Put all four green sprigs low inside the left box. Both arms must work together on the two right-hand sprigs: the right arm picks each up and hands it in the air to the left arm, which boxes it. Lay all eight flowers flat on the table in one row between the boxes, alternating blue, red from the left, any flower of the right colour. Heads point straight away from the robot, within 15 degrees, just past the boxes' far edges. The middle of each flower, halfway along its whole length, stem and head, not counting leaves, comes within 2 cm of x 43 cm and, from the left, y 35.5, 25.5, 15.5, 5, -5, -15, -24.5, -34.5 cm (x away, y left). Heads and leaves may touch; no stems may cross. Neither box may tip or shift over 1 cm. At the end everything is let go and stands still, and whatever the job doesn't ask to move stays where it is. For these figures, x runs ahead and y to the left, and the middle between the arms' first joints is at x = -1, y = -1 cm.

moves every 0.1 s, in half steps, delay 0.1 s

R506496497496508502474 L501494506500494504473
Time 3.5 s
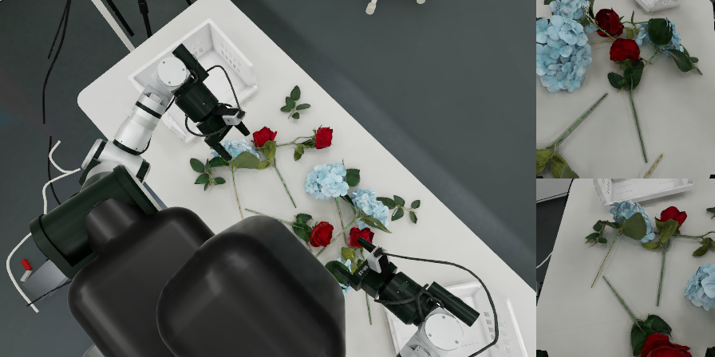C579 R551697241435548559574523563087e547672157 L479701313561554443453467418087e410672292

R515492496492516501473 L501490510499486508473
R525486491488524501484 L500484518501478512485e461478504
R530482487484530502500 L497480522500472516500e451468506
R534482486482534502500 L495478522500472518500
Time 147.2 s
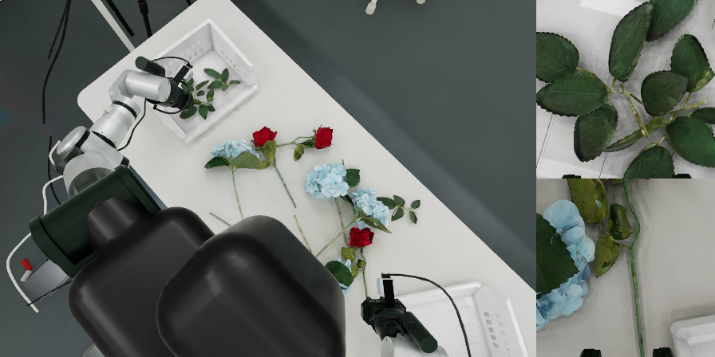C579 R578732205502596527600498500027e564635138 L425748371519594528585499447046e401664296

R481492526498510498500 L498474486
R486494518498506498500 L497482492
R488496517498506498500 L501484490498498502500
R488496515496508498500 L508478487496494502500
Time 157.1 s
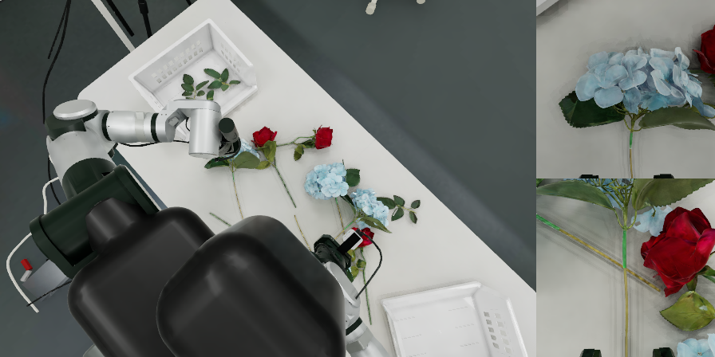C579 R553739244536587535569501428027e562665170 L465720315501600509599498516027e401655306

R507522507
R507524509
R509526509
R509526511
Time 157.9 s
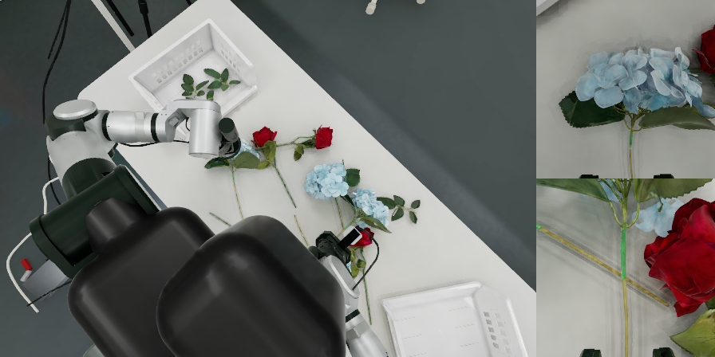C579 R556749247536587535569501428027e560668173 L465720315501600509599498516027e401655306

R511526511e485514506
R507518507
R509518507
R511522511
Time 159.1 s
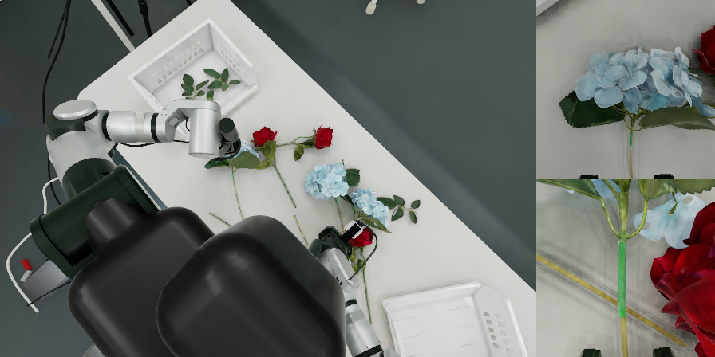C579 R560760251536587535569500428021e556672178 L465720315501600509599498516027e401655306

R500500500500500500487
hold
hold
hold
R502480502
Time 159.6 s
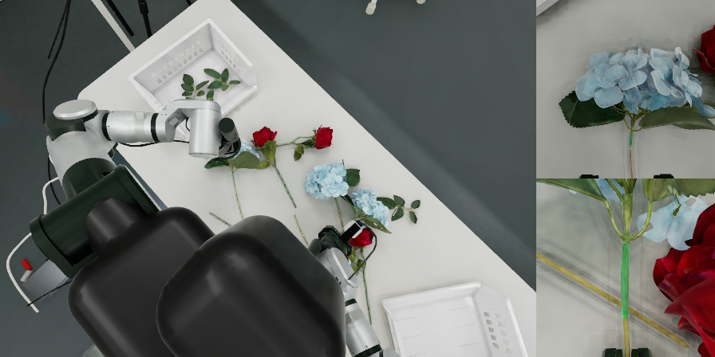C579 R560760251536586535569500428003e556672178 L465720315501600509599498516027e401655306

R502462502
R502446502
R502438502
R504444502
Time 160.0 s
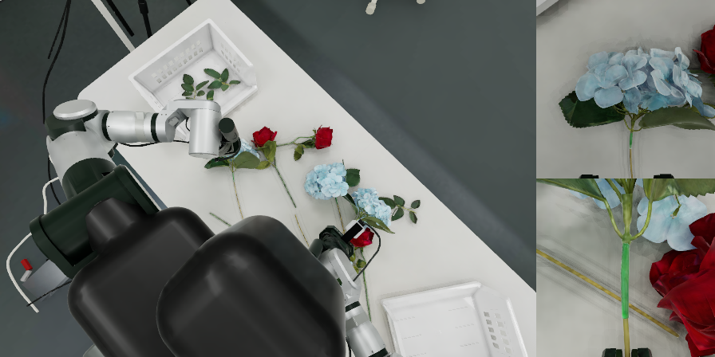C579 R560752251536587535569500428003e559670176 L465720315501600509599498516027e401655306

R504454502e506492487
R504476500e497500490
R500494498
hold
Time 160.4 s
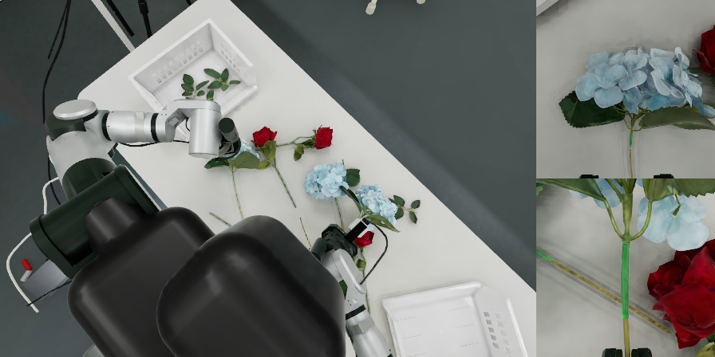C579 R560745252536586536570501428003e560668174 L465720315501600509599498516027e401655306

hold
hold
R504476498
R508452499
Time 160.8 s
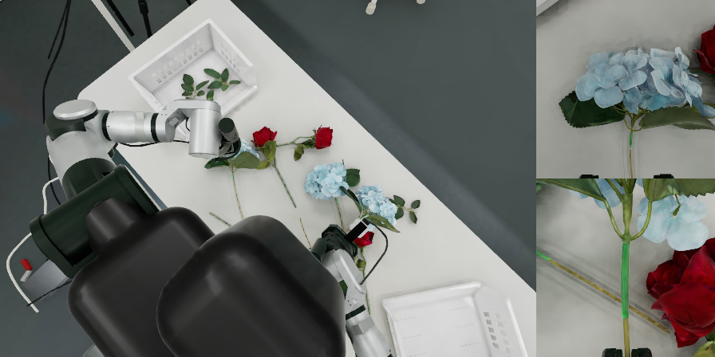C579 R560744251536587535569500428003e561667174 L465720315501600509599498516027e401655306

R520462504500498500498
R527482507498496502498
R531492508
R533490510500496502498
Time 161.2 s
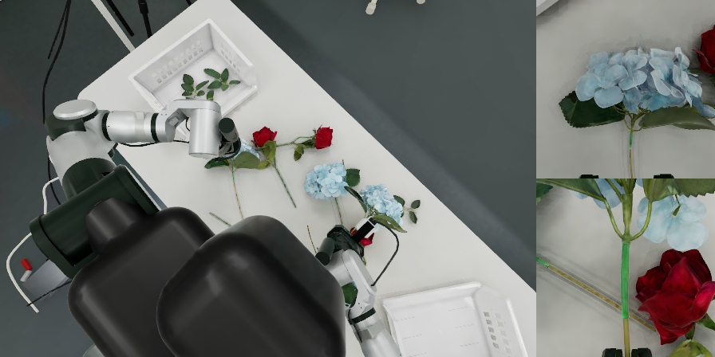C579 R565739251534588534570500429003e565663174 L465720315501600509599498516027e401655306

R531492508498496504498
R532492506498496502498
R531492508498496502498
R525494507
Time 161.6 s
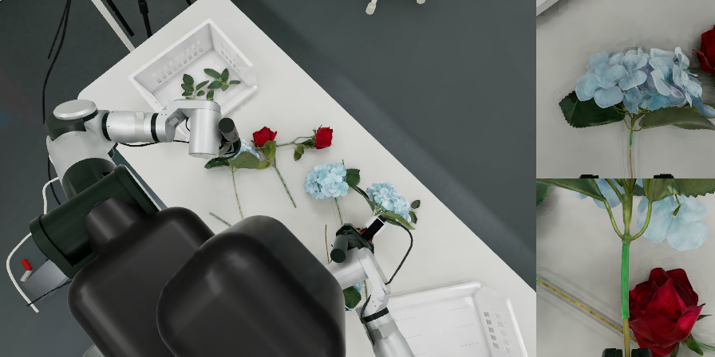C579 R570738251531590532573499431003e568660174 L465720315501600509599498516027e401655306

R527494509500498502498
R527496507498496502498
R533496508498496502498e506492503
R531496510e504494502
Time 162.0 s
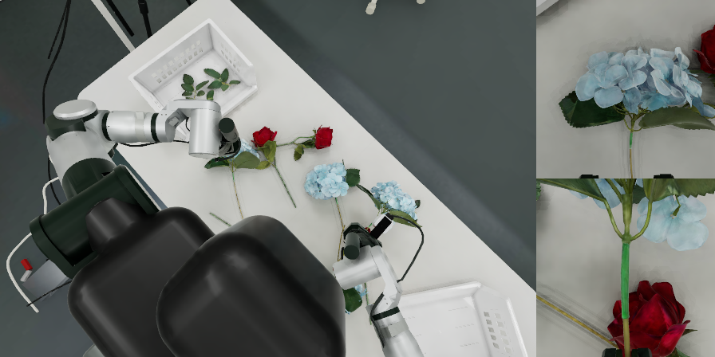C579 R576737252529591531575499434003e570657175 L465720315501600509599498516027e401655306

R531498508500498504498
R530500505498496504498
R535496508498496502498
R529496507
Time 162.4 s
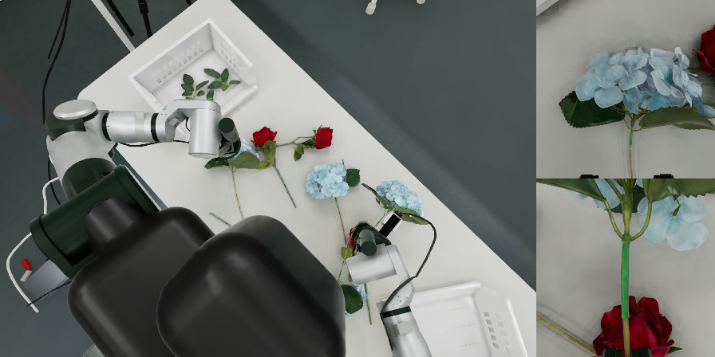C579 R580737253526592530576500435003e571656176 L465720315501600509599498516027e401655306

R531496508498498502498
R529498507498496502498
R533496508500496502498
R532498506498496502498
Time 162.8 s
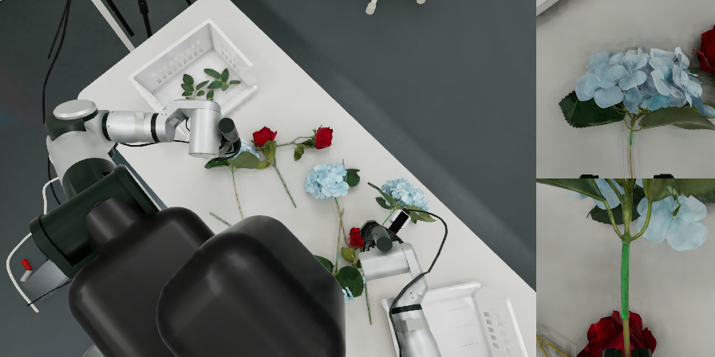C579 R586737254524593528578499437003e573654178 L465720315501600509599498516027e401655306

R534498506498496502498
R531498508498496502498
R531498508498498502498
R527498507498498502498
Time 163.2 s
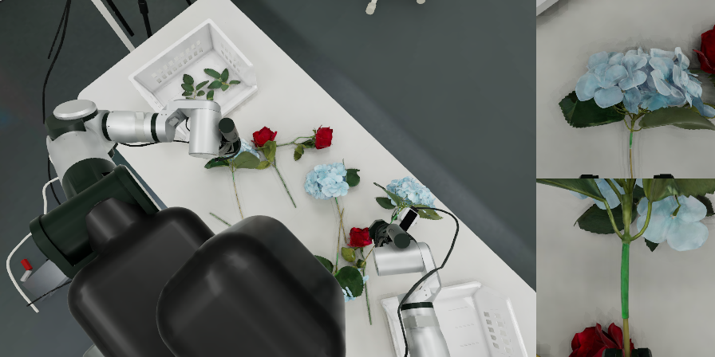C579 R593737254521594526580499439003e574652180 L465720315501600509599498516027e401655306

R525500509498496504498
R527504509
R531504508500498502498
R529504507498496502498
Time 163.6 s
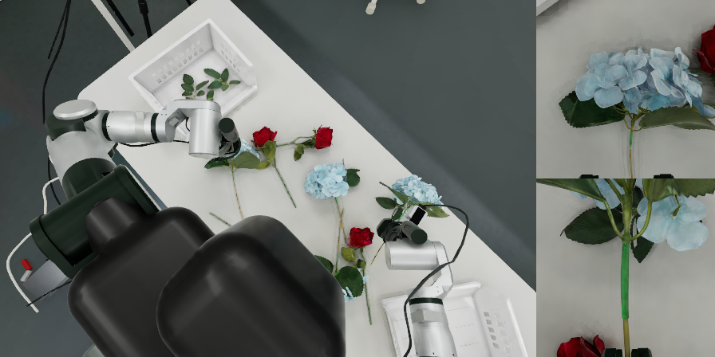C579 R598738255519595525581499441003e575651183 L465720315501600509599498516027e401655306

R529502507498496502498
R527504509498496504498
R529504507
R527502509500498502498
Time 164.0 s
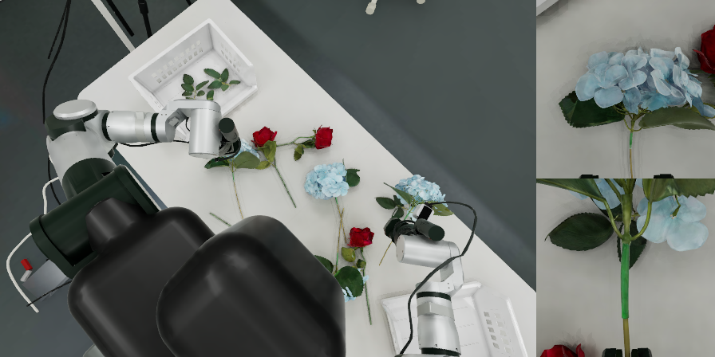C579 R604739255516596522583500444003e574651188 L465720315501600509599498516027e401655306

R517512508
R511520509
R505526507
R505528505
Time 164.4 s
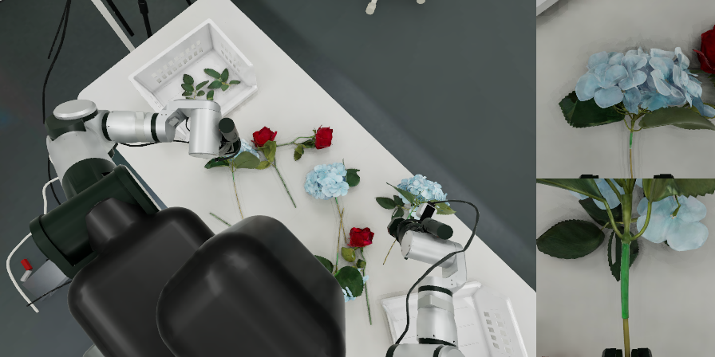C579 R607742256515596522583500445003e573652192 L465720315501600509599498516027e401655306

R505528505
R504520504500500500498
R502518504
R501522506
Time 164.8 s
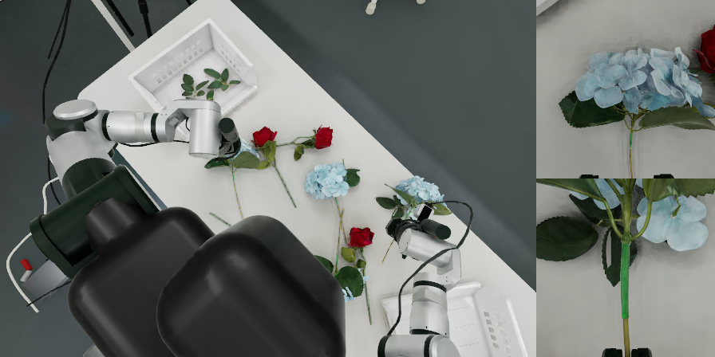C579 R608748256514597522583500445003e571655195 L465720315501600509599498516027e401655306

R500528504
R502520504
R502520504
R502522504
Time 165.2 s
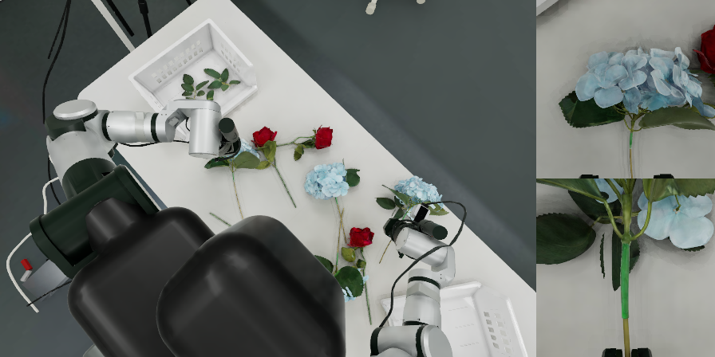C579 R608753256514597521584500445003e568658199 L465720315501600509599498516027e401655306

R500526504
R500518504
R490508497
R483502488
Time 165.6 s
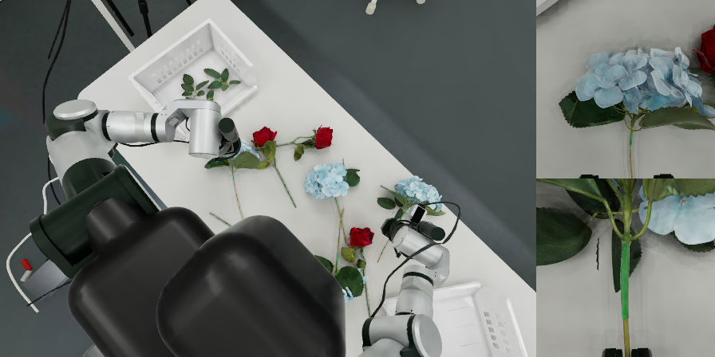C579 R607756256514596522583500444003e566659201 L465720315501600509599498516027e401655306

R482504480
R482504478
R478504479
R480504480
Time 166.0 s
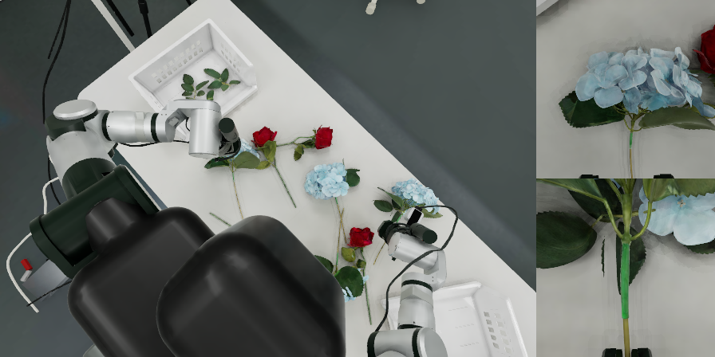C579 R604756253515596523583500444003e568659195 L465720315501600509599498516027e401655306

R480504480
R478504477e498508466
R478504477e496510469
R480502480
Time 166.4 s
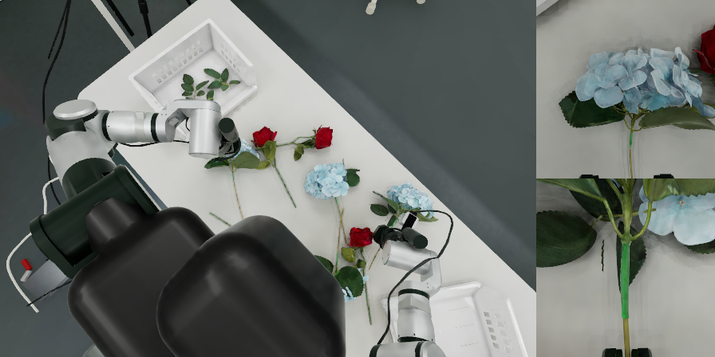C579 R600757250515596523584500445003e568660189 L465720315501600509599498516027e401655306

R482502480
R480504478
R488502484
R491484489
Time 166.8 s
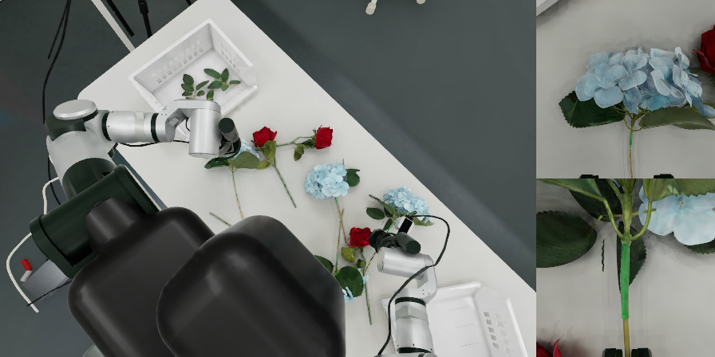C579 R597756247515596523583500445003e569660183 L465720315501600509599498516027e401655306

R491464489
R495454491
R500452496
R502470500
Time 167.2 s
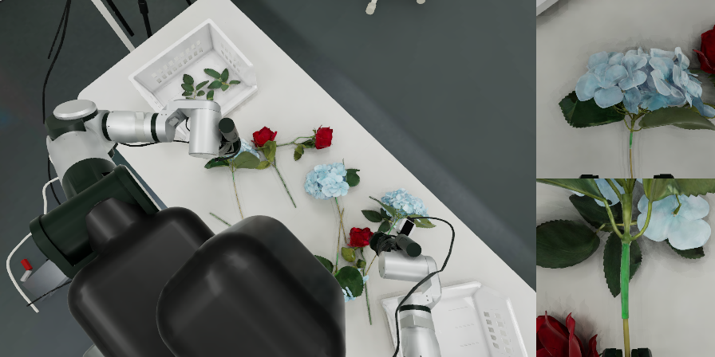C579 R595748245514596522583500445003e571656179 L465720315501600509599498516027e401655306

R502490500
hold
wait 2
R500472502
R500448502
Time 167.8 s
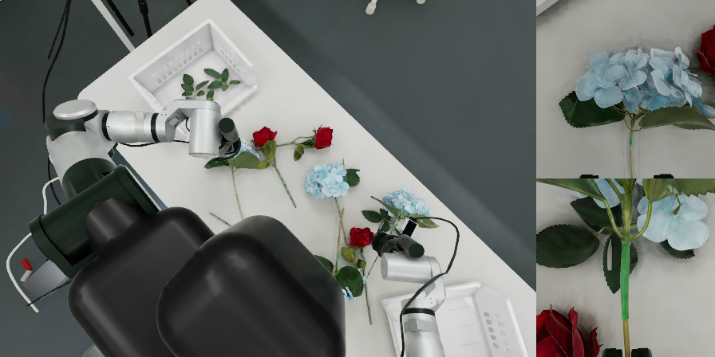C579 R595746245514596522583500445003e572654177 L465720315501600509599498516027e401655306

R502414500
R498394498500502498498
R484404478502516496498
R467424458503528494498
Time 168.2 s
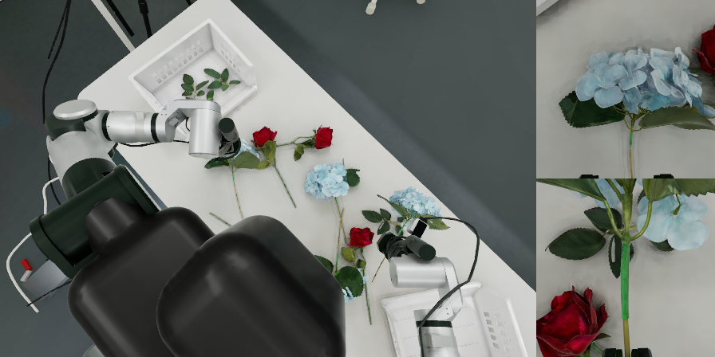C579 R594729244516596522581500442003e576646172 L465720315501600509599498516027e401655306

R467464456501522494498
R479488471500514496498e491504471
R481498476500512498498e488510479
R480498478500514498498
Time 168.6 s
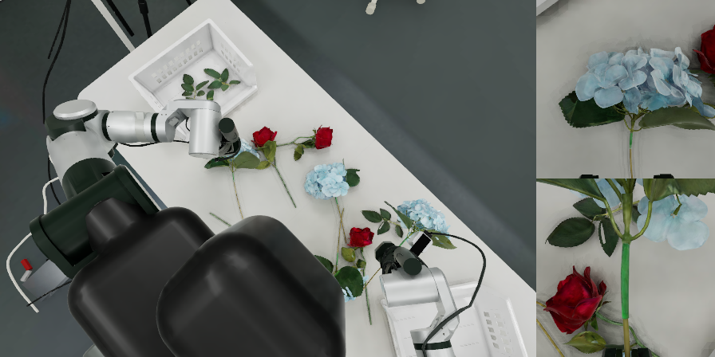C579 R589722236522596520571498430003e576642164 L465720315501600509599498516027e401655306

R483498476500514496498
R490500483500510496498
R488500482500508498498
R484500478500512498498
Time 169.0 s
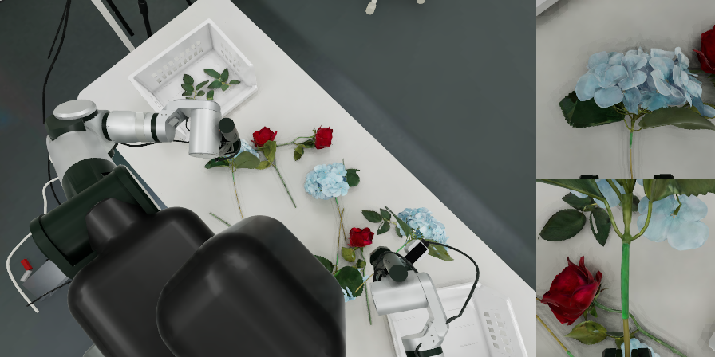C579 R585722232526595518564498423003e574643160 L465720315501600509599498516027e401655306

R483500474500514498498
R483500476500514496498
R483500476500514496498
R486502482500508498498
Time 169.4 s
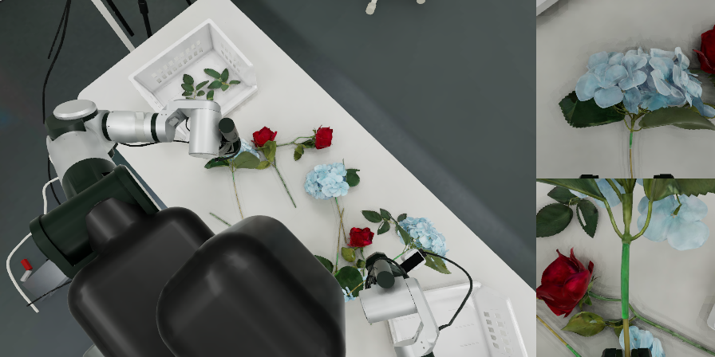C579 R582721228529594516556497417003e573643158 L465720315501600509599498516027e401655306

R488502482500508498498
R486500478500512498498
R483500476500514498498
R485500476500514496498
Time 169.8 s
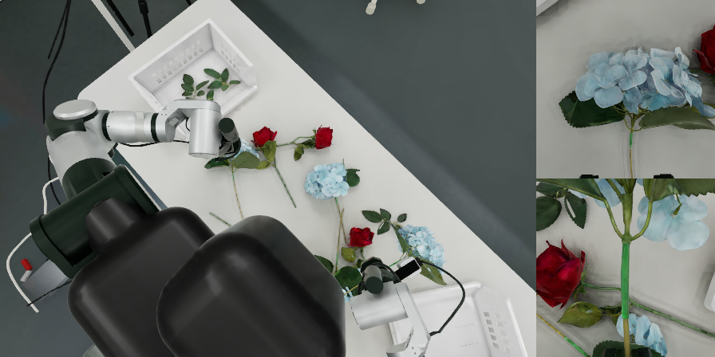C579 R579722224531594514549497413003e572644156 L465720315501600509599498516027e401655306

R483500476500514496498
R484500482500510498498
R484502484500510500498
R484502480500512498498
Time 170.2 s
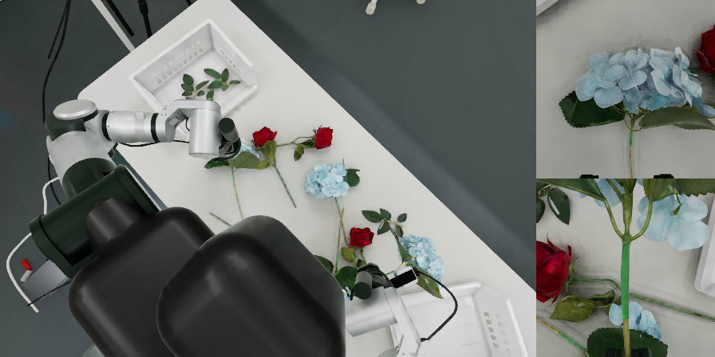C579 R575721219535593511540496408003e570646153 L465720315501600509599498516027e401655306

R481502476500512498498e482518486
R479502475500514498498e482518484
R480500478500516498498
R486500484500510498498
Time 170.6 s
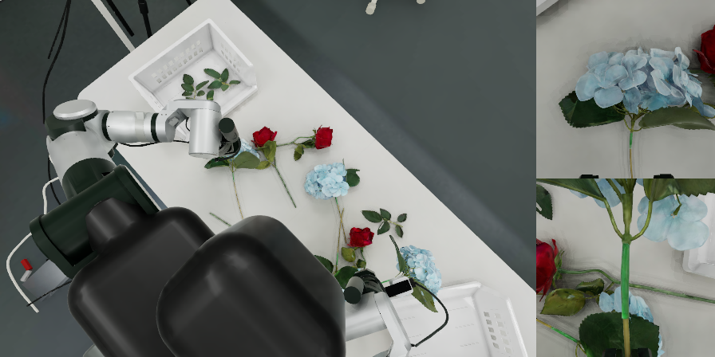C579 R572721215538592507530496405003e567648151 L465720315501600509599498516027e401655306

R484502482500508498498
R482502478500512498498
R479502475500514498498
R479502475500514498498
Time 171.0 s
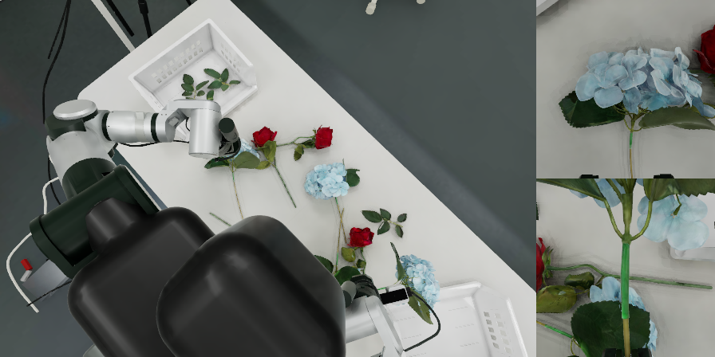C579 R569721211540592505521496402003e565650149 L465720315501600509599498516027e401655306

R479502475500514498498
R486502482500508498498
R484502484500508498498
R482502478500512498498
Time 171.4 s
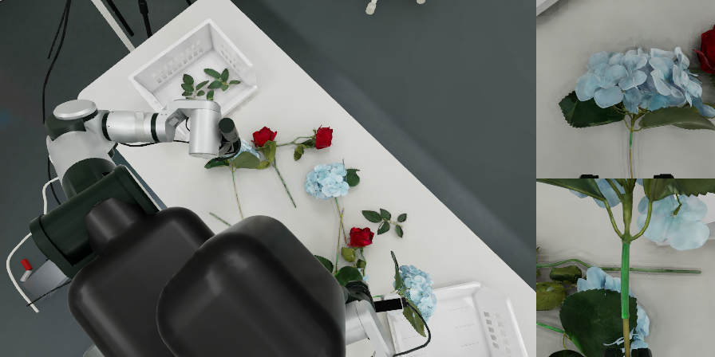C579 R566721207542591502513496401003e563651147 L465720315501600509599498516027e401655306

R479502475500514498498
R479502475500514498498
R477502477500514498498
R484502482500510500498
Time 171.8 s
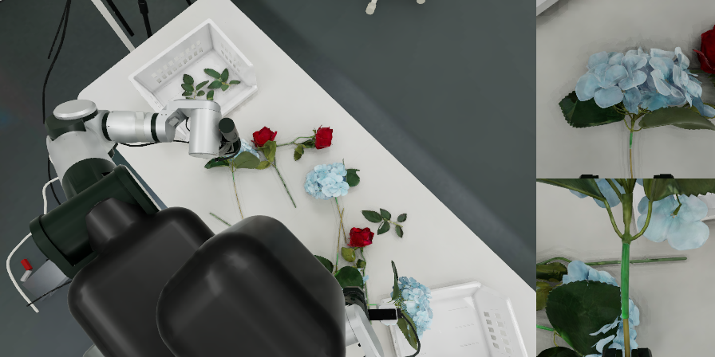C579 R562721202544590498502497400003e560653145 L465720315501600509599498516027e401655306

R484502482500510500498
R484500478500512498498
R479500475500514498498
R479502475500514498498
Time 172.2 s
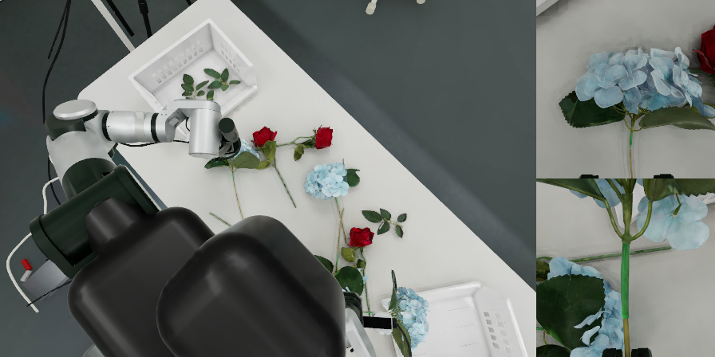C579 R559721198544589495494497400003e557655144 L465720315501600509599498516027e401655306

R478502477500514498498
R484502482500510498498
R484502482500510498498
R482500478500512498498
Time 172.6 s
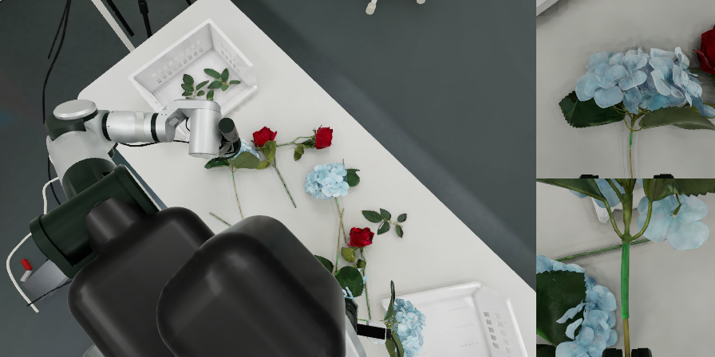C579 R556721195545589492486498401003e554656142 L465720315501600509599498516027e401655306

R479500475500514498498
R479502475500514498498
R479502475500514498498
R484500482500510500498
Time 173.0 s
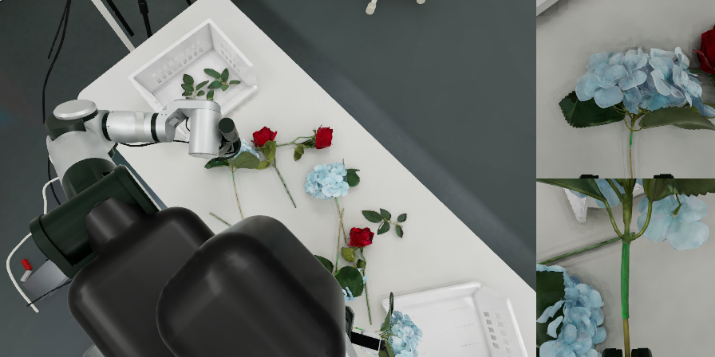C579 R553721190546588487476499403003e550657140 L465720315501600509599498516027e401655306

R484506484500510500498
R484510480500512498498
R481512476498512498498
R481510476498512498498
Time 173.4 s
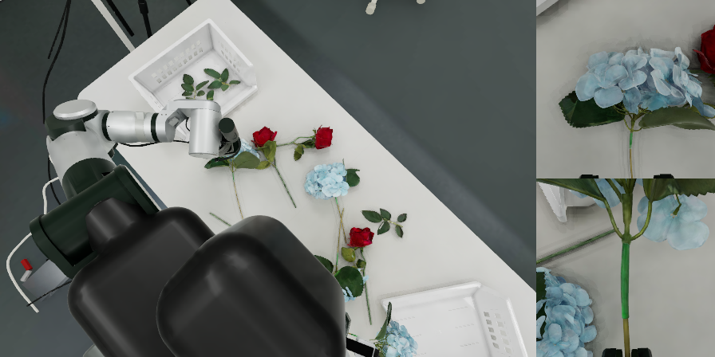C579 R549723186546587484467500406003e546659138 L465720315501600509599498516027e401655306

R481512476500514498498e458508481
R482510478500512498498e454506479
R487518486500508500498
R493526495502504500498
